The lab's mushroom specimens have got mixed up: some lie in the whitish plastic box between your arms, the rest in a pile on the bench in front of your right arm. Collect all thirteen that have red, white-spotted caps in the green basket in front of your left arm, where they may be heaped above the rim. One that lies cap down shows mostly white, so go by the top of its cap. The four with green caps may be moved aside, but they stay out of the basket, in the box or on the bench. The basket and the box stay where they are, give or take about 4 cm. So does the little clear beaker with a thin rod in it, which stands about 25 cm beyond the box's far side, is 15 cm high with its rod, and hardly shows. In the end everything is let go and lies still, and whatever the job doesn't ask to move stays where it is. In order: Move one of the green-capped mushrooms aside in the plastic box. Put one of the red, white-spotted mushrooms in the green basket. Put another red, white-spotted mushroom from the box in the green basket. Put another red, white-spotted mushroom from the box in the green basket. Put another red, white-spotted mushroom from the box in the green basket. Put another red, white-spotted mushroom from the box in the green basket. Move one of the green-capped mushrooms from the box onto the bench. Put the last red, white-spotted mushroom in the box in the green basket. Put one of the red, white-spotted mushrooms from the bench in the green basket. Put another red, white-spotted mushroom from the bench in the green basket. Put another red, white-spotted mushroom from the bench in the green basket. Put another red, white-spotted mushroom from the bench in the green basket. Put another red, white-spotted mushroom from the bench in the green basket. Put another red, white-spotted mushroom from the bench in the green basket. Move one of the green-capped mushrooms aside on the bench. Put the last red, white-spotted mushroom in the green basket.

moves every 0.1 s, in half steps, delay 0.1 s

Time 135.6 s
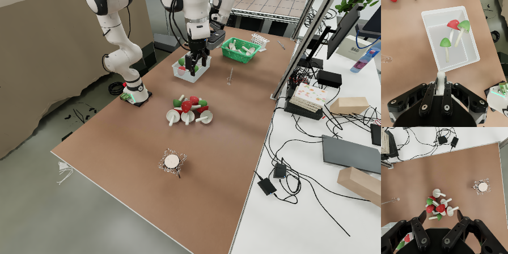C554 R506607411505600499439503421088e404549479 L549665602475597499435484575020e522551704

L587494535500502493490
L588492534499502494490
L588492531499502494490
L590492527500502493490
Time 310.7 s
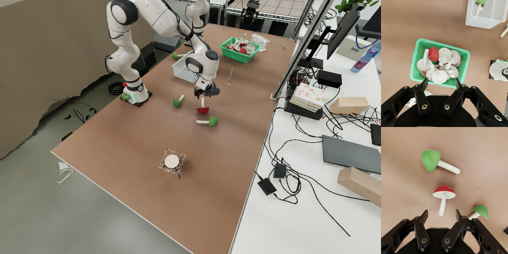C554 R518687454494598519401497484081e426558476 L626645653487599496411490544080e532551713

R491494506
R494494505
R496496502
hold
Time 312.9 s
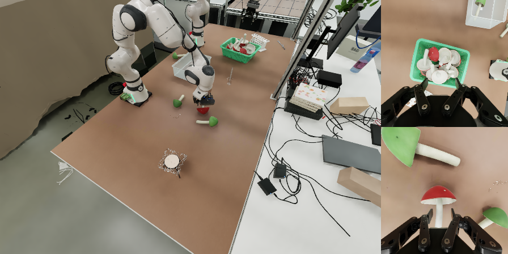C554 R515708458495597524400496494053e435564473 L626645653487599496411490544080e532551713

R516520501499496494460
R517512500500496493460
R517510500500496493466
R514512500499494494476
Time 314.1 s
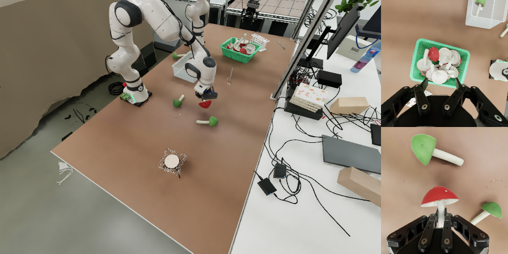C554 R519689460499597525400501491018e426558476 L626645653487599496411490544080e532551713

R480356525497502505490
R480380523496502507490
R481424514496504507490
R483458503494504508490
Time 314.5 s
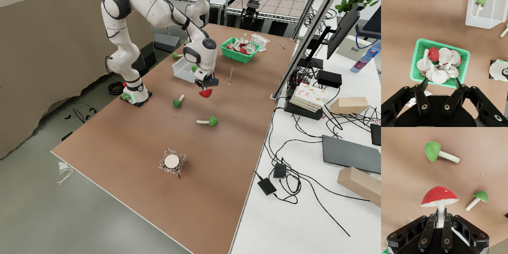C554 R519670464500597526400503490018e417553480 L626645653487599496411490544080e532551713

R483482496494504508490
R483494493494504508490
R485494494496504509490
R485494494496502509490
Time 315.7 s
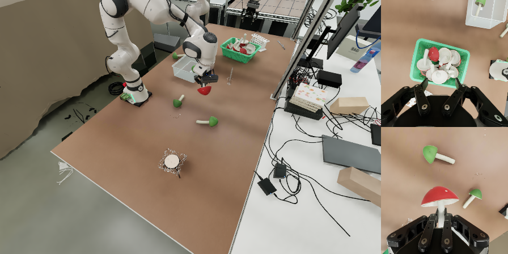C554 R517668464497597523400498492018e415552481 L626645653487599496411490544080e532551713

hold
R500496514502502501490 L487496491498500499485
R500492529503504502490 L474492482498502499485
R501484556508508503490 L452486467495504497488
R500478578511510502490 L434480455493506496500
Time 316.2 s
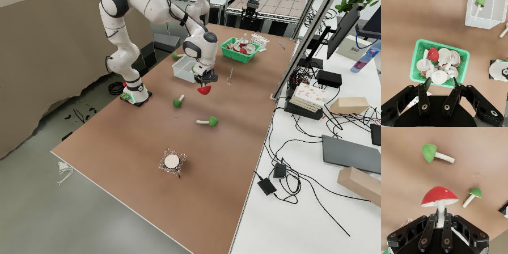C554 R516668466495597523400497493018e415552482 L624644652487599496412490546065e531551714

R500472592513512502490 L422476447493506496500
R499470601515514503490 L415476447493504496500
R496472601515516503490 L415476447492502494500
R495474600516516501490 L417478448493502493500
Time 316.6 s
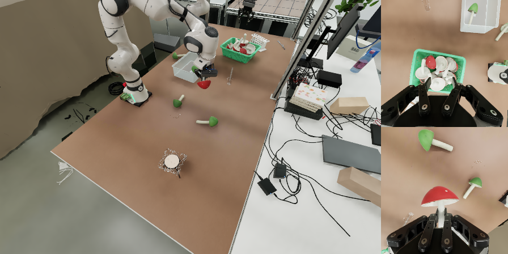C554 R517663480494596528400495498018e413551484 L613641644487599492414493551065e526550719

R493476599516516501490 L417478451493502493500
R489478599516516501490 L417478451495502494500
R489478599515516503490 L419478452495502494500
R489478599515516503490 L420480450493502493500
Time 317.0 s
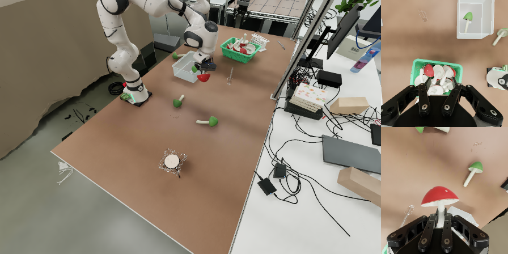C554 R517660494495594534400493504018e411550487 L601637636489599489416497554065e521550724

R490478597517516504490 L421480449493502493500
R490478597518518502490 L419482448492502494500
R491480595518518502490 L419480448492500494500
R491480595515518503490 L418480447491500496500
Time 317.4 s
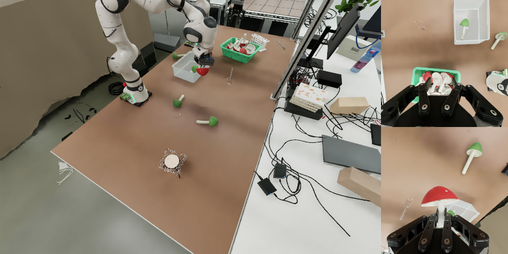C554 R517656509495591541401490510018e409550489 L589634629492599486418501557065e517550728

R492482596515518503490 L418482447492500497500
R492482596515518503490 L416482445492500497500
R495484596516518501490 L416482443491502499500
R498484593514518500490 L416482443489502498500
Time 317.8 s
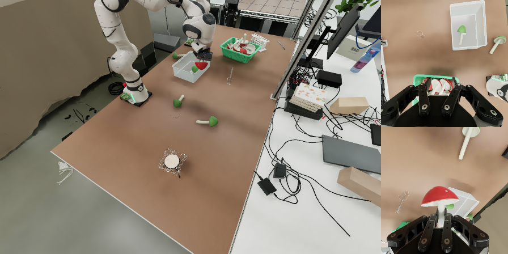C554 R515653524495588547402486516018e407549491 L578632622494598484420505560065e514550731

R501486590514518500490 L416482443489502498500
R501486590514520500490 L416482443489500498500
R503488592514520500490 L416484443491500499500
R504490590514520500490 L416484443491500499500
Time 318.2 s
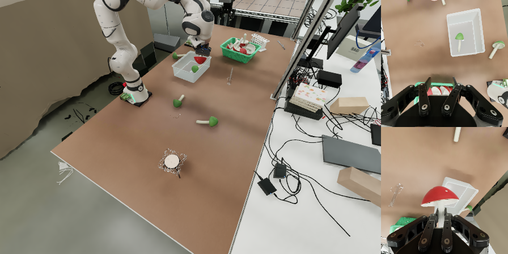C554 R515650538495585552404482520018e406549493 L566629614495598480423509563065e513550733

R504490590513520499490 L416484443491500499500
R504490587513522499490 L416484443491502499500
R504490587513522502490 L416486443490502500500
R504490587513522502490 L416486443490502500500
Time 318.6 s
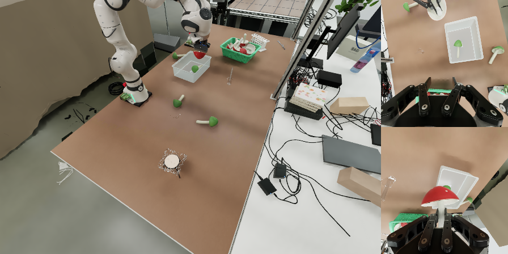C554 R514647553497582557406479525018e406549495 L554627606497597476425513565065e511551733

R505492585513522502490 L416486443490500500500
R508492585514522500490 L416486443491500499500
R508496573512520501490 L414486442493502500500
R510500560510518500490 L415486440493502500500
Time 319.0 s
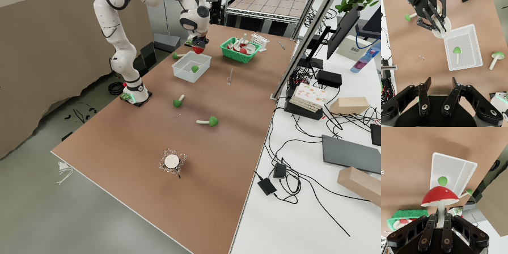C554 R513645566500579562408476530018e405549497 L543625599498596472428518567065e511551733

R512504535507514500490 L417484437492502502500
R514508515506512499490 L423484436492500502500
R516510501506510499490 L441488445495500504500
R518510498504510498490 L448490448496498502500
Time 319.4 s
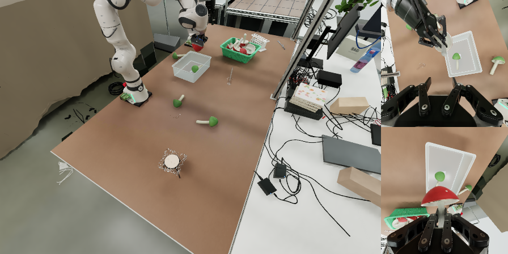C554 R512644571500578563409475532018e405549498 L532623593499595469431522569065e510551732

R517512497504508498490 L454492450498498503500
R517512497504508498490 L456492451498498503500
R513510499503506499490 L460494456
R508508498 L467494460498498503500
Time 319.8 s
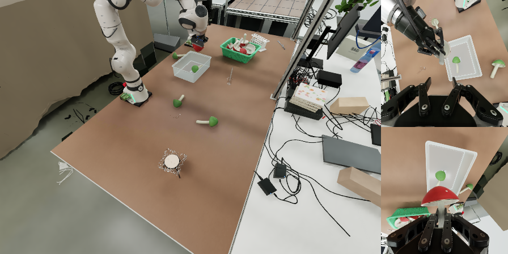C554 R514645571503577564410474535018e406549498 L526622589499595467432523569065e510550730

R504504498 L471496464
L475496466
L475496466
L475494466498498503500
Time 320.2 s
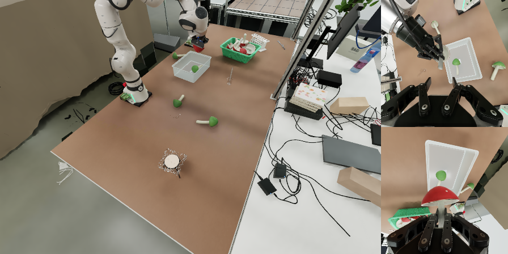C554 R515645571503577564410474536018e406549498 L524622587499594467432524570065e510550729

L475494466
L477496470
L482498473
L485498475
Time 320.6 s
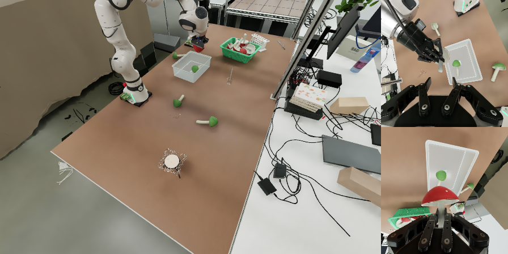C554 R515645571503577564410474535018e406549498 L522621586499594466433525570065e510550728

L489498478
L489498478
L489498480
L493500486
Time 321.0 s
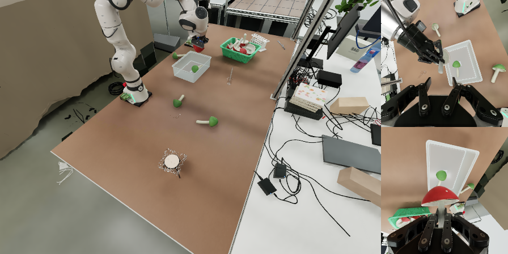C554 R515645571503577564410475535018e406549498 L521621584498594466432524569065e510550727

L496500492
hold
hold
L499498504
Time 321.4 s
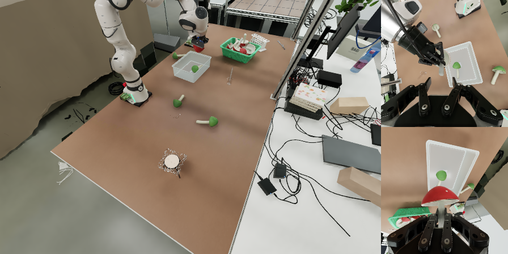C554 R515645571503577564410475535018e406549498 L520621583498594466431524569065e510550725

L499498504
L499498504
L499500504
L499500504
L501500506
L501500506
L501500506
L499510497500498500487
R500500500 L501520488500498500487
L500540478501496503490
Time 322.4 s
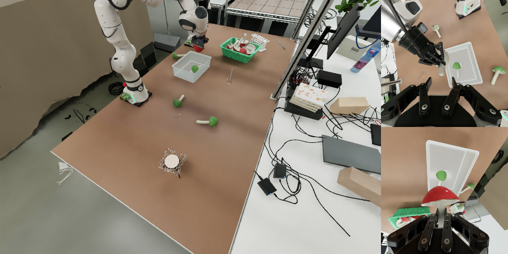C554 R515645571503577564410475535018e406549498 L520621582498594466431523569052e510550724

L501558467501494503500
L503568463501494503500
L502570465501494503500
L503564468
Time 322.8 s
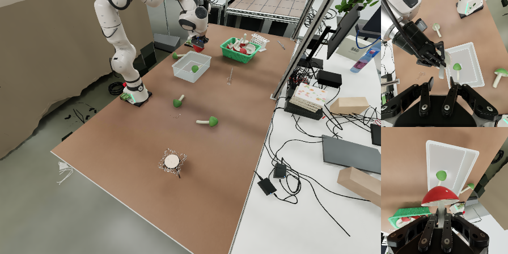C554 R515645571503577564410475535018e406549498 L520628579497594466429522567052e511550720

L502558472
L501552477
L500548478
L501536484498498499460
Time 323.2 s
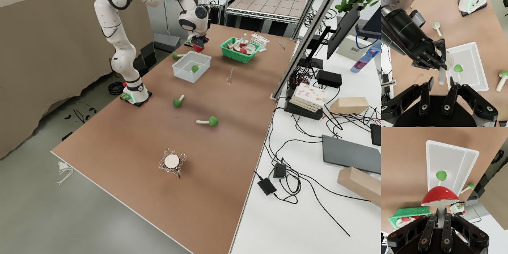C554 R515645571503577564410475535018e406549498 L520635576497594466429522566052e512550716

L502526489499498497460
L502516494499500497460
L505510496499500497462
L505508496499500497471
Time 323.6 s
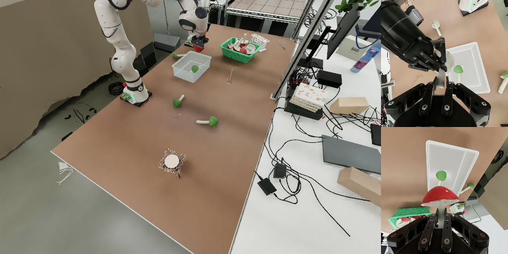C554 R514645571503577564410474535018e406549498 L519637574497594466428522566019e513550714

R504498498 L506510499499500497481
R504500498500500500531 L506510499499500497482
R504500501500500500531 L506510499501500498481
R504500501500500500530 L504510501
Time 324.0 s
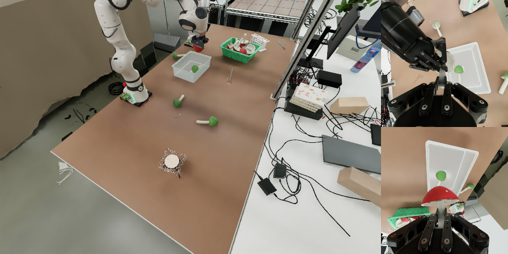C554 R514645570503577564410474535028e406549497 L520638574497594465428522566019e513550714

R503500502500500500521 L504504498
R502480487500500500512 L504498498
R500462471 L501494498
R499444448498496499531 L510492510500498500490
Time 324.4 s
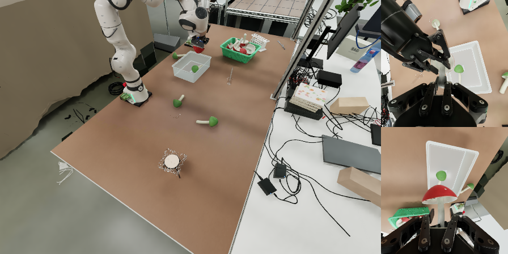C554 R515644569503576565410474535049e405549497 L520639574497594466429522566019e513550713

R495436429497494498531 L518490520500496500490
R495450436495492497528 L519490522
R493466432491478492519 L533488544501494503490
R488482432486464488510 L544486564502492504490
